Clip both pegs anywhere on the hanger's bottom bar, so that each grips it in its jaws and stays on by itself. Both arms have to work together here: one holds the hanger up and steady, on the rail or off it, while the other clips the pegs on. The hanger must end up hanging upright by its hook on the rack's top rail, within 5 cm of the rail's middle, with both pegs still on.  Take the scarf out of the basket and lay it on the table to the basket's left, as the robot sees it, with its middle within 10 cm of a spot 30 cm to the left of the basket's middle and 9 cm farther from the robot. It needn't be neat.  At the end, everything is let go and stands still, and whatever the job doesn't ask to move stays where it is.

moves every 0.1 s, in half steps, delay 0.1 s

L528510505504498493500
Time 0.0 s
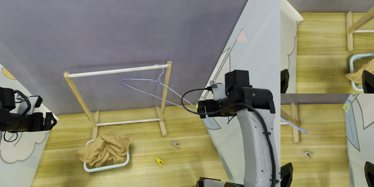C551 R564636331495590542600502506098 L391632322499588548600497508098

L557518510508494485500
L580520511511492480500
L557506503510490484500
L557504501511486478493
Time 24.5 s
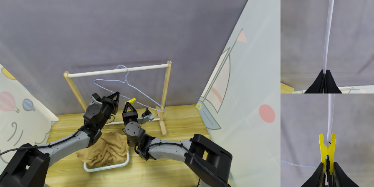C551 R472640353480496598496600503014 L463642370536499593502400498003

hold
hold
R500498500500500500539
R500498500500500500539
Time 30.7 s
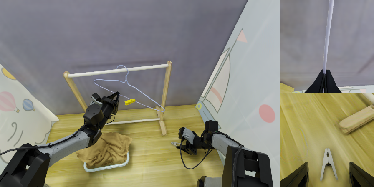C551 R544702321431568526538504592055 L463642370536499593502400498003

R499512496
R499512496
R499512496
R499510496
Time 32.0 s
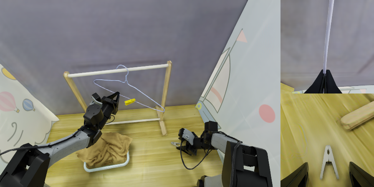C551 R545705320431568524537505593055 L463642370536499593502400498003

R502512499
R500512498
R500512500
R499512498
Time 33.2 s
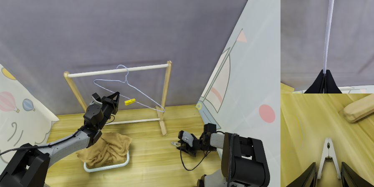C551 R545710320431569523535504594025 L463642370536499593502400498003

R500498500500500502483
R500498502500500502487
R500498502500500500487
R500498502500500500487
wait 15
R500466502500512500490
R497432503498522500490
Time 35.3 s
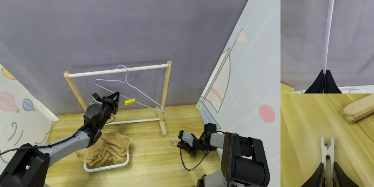C551 R546710320431569523536505593013 L463642370536499593502400498003

R494424509500536500490
R487440509498546501490
R481462502490552508490
R477478492483556512490
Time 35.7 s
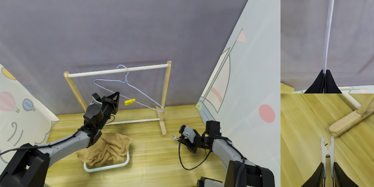C551 R544696323437567538550497587013 L463642370536499593502400498003

R474482496484560515490
R473484500484562517490
R477488503485564519490
R480492507487566520490
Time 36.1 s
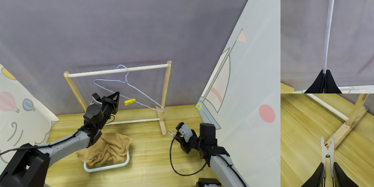C551 R536688324443562553568500573013 L463642370536499593502400498003

R481494512491566520490
R484494517495568521490
R485494521498568524490
R488494524502568525490
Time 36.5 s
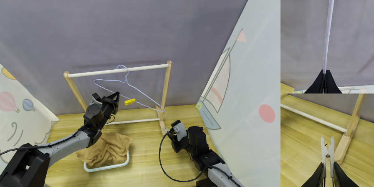C551 R526683326450555566582508556013 L463642370536499593502400498003

R490492524504566528490
R492494525506564528490
R491494522508560529490
R491488520511558531490
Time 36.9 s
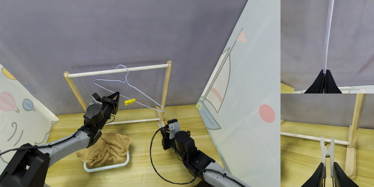C551 R516677330458544580591520537013 L463642370536499593502400498003

R490482518512554534490
R488474516513550538490
R484466515515546541490
R478456513516542545490
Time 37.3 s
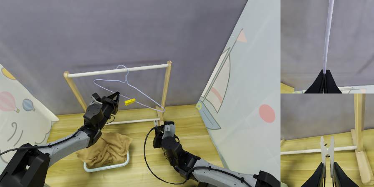C551 R507675332468533589592534521013 L463642370536499593502400498003

R477452511517538547490
R476454507515534547490
R477460503514530546490
R475460500511528548490
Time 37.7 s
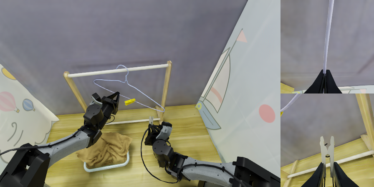C551 R499667334473518595583555513013 L463642370536499593502400498003

R476464496509524549490
R477464494508522551490
R477468492506518551490
R478470491504516550490
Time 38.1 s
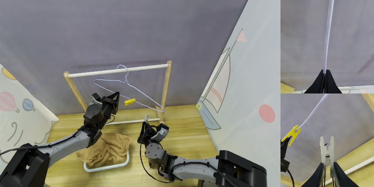C551 R491659334478506597566574511013 L463642370536499593502400498003

R476472490502514552490
R476472488500512553490
R476474490498510553490
R476474490497508555490
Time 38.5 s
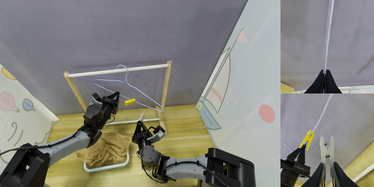C551 R485652333480499598544589510013 L463642370536499593502400498003

R475474492495506554490
R475474492495504554490
R476474496493502556490
R475476500491502553490
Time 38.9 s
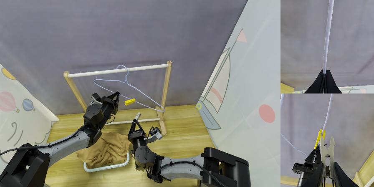C551 R480645332482496598518598508013 L463642370536499593502400498003

R487484513492502543490
R497490520494502532490
R507498524495502519490
R506498526497500514490
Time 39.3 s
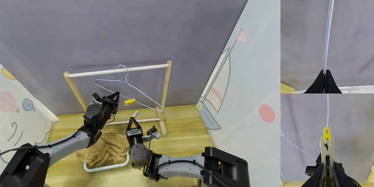C551 R478641334483496598498600504013 L463642370536499593502400498003

R505494524498500510490
R503492521500498510490
R504490519500498510490
R504490519500500508490
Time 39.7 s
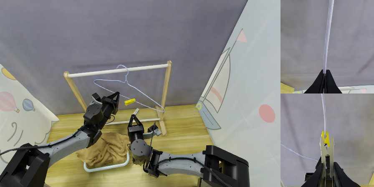C551 R479642337483497598494600502013 L463642370536499593502400498003

R502488517501500506490
R504490511
R502494507
R503494505
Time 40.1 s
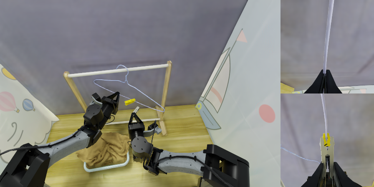C551 R480641339482497598491600502013 L463642370536499593502400498003

R503494505
R503496505
R503496503
R501496502
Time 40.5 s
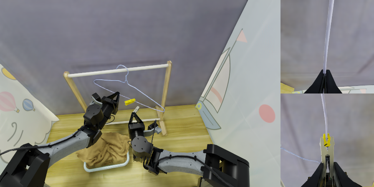C551 R480641339482497598491600502013 L463642370536499593502400498003

R502496500
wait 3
R503498505
R505498512
R506498510
R504498509
R504498511
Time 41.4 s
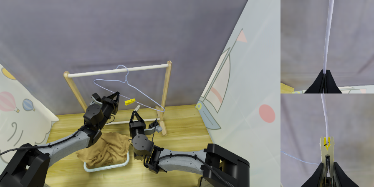C551 R481640341483496599490600502013 L463642370536499593502400498003

R504498509
R501498504
hold
hold
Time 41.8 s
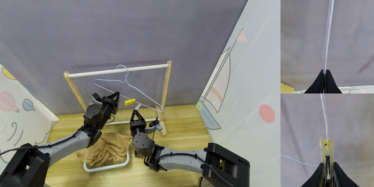C551 R481640343483496599490600502013 L463642370536499593502400498003

hold
hold
hold
R503498505
R507498512
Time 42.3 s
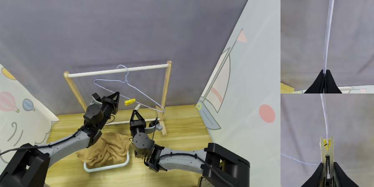C551 R481640343483496598490600502013 L463642370536499593502400498003

R506498510
R504496509
R504496509
R504496509
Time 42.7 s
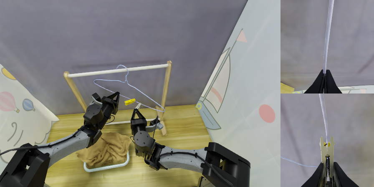C551 R482641344483497599491600502013 L463642370536499593502400498003

R504496509
R505496512
R504496509
R501496504
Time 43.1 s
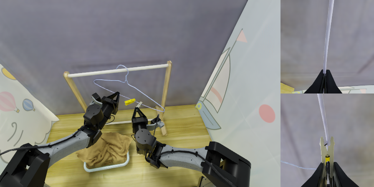C551 R483641346483497599491600502013 L463642370536499593502400498003

R498496500
R500496500
R500496500
hold
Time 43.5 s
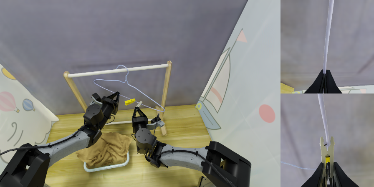C551 R483640347483497598491600502013 L463642370536499593502400498003

hold
hold
hold
R500500500500500500539
R500500500500500500539
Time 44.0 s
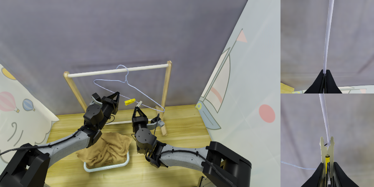C551 R483640347483496598490600502019 L463642370536499593502400498003

R500500500500500500526
hold
hold
hold
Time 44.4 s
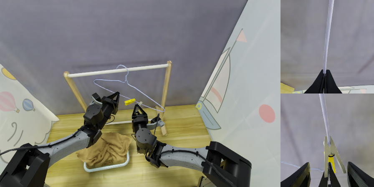C551 R483640347483496598490600502051 L463642370536499593502400498003

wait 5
R492504471503494495500
R483508442507490489500
R486512439507490487500
R488530446509484471500
R495538460514482460500
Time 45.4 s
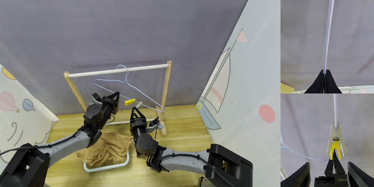C551 R481637340477492597489599506051 L463642370536499593502400498003

R492538463517474453500
R483536461520468449500
R478534462522464450500 L500504500
R476534461522464450500 L500510500
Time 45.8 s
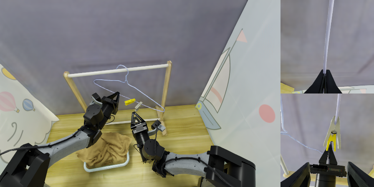C551 R480640335465488593504599514051 L463642370536499593502400498003

R476536461523464448500 L500514500
R480534462524464450500 L500524500
R482532463526464453500 L500530500
R482534463526462453500 L500532498
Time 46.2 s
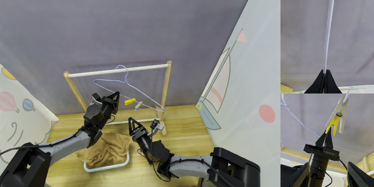C551 R477644329447488584521594527051 L463643370536497593501400497003

R481536460526462453500 L499532498
R479538458526462453500 L499530498
R480544456524462452496 L499528498
R482544457524462452500 L499526498
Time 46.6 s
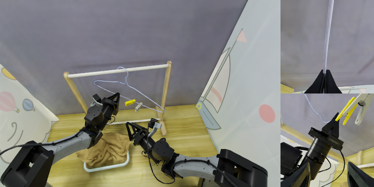C551 R475647324431490572532585542051 L463645370536497593501400496003

R482544455525462455500 L499520498
R483542453525462457500 L499518498
R483546453525462457500 L500518498
R485544453527462457500 L500518498
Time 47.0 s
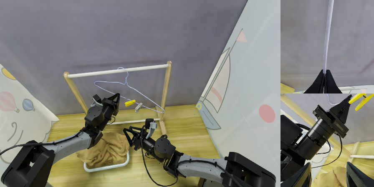C551 R473652319419499558540572557048 L463646370536497593501400497003

R485540453526462459500 L500514498497500503540
R482536455528460459500 L498508500498500501540
R480526456529460464500 L500502500500500502524
R477516458531460466500
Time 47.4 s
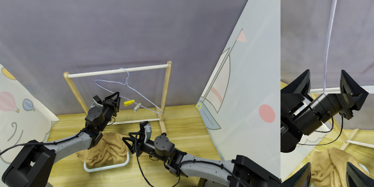C551 R472661312411515543543557570048 L463647370535499593501400498042

R477510458532460469495
R477510458532462469495
R477512458532462469500
R475514457532462471500
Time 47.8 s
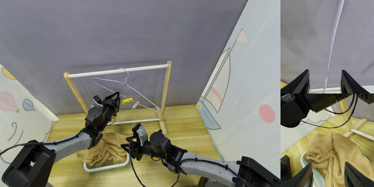C551 R471666307409530528539541583044 L463647370535499593502400498043

R474514455532460471500
R469518449530458470500
R467526447530458468500
R467534447528458468500
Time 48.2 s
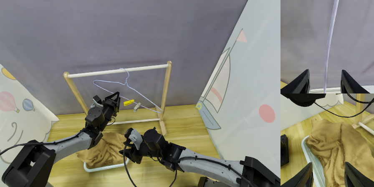C551 R470669301411543516529525593044 L463647370535499593502400498043

R466538446529460466500
R463538448528460468500
R459540447528462468500
R459544449528464468500
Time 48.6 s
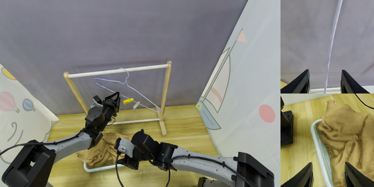C551 R467674293419558503511511599044 L463648370535499593502400498043

R451536457528466468500
R447526471526468469500
R453516483524474477500
R464524496518482486500
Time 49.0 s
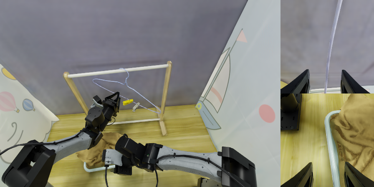C551 R462677287431572495495501600044 L463648370535499593502400498043

R476536505515486489500
R484544506511490488500
R488542505509492490500
R490536508506494491500
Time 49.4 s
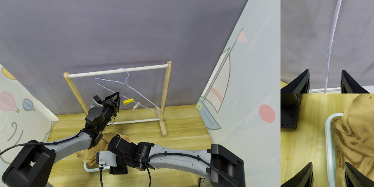C551 R458679288434575495488496599044 L463648370535499593502400498043

R490534508506494491500
R488534505504494491500
R490536506504494491500
R493534504504494493500
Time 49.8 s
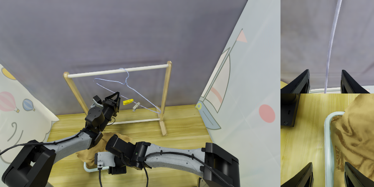C551 R457681288435576495485494599044 L463648370535499593502400498043

R495528503503496495500
R497524503501498494500
R497522503
R497522503
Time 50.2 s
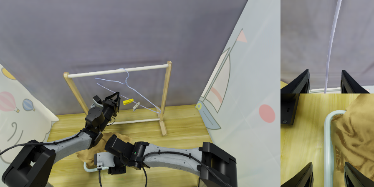C551 R456682289436577495484493598044 L463648370535499593502400498043

R497524503
R500520502
R500510502
hold
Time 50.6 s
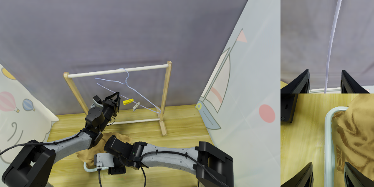C551 R456685289438578494483494598044 L463648370535499593502400498043

hold
hold
R498508501502502500493 L497496470499504504500
R496514501502504500493 L494492441500508510500
R496520499 L491480428502510511500
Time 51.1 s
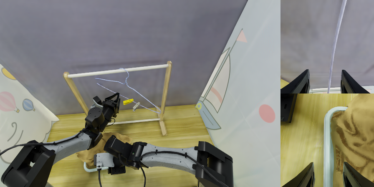C551 R456685289437578495484493598039 L462650368536502593504400501043

R499530496499506498500 L501456434507516520500
R502538492497506497500 L511456445507520532500
R508544492495506495495 L516460452507524541506
R515550489494504492495 L519452455510528544506
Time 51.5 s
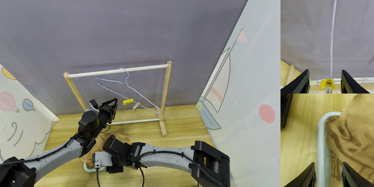C551 R453686291435576498486490598036 L461649358541512591518402505044

R518552486494504490500 L524436460514532543506
R518550486496502493500 L527420465519534540500
R518550486496502493500 L527414465522534538505
R518550484494502492500 L525418465520536538500
